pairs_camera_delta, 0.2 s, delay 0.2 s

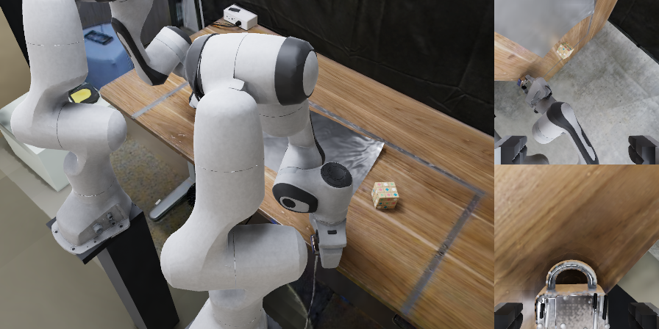R 199 206 1147, 2 65 76, 4 76 -65, 77. L -42 -214 1249, 76 50 -42, 46 -86 -19, 78. Camera 1035, 0 -65 -76

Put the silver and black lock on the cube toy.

R: position x=-2 y=+4 z=+10 rotation rx=+0.7 ry=-1.2 rz=+0.4 grip=-13 | L: position x=+0 y=+0 z=+0 rotation rx=-0.1 ry=+0.1 rz=+0.0 grip=-1
